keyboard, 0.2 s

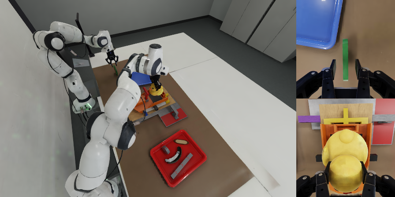R 55 696 648, 4 100 2, 43 1 -90, 56. L -368 828 1093, 11 97 -21, -90 1 -44, 42. Camera 951, 0 79 61, 100 0 0

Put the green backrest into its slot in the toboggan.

R> a1 f15 s1 x40 L> d1 f16
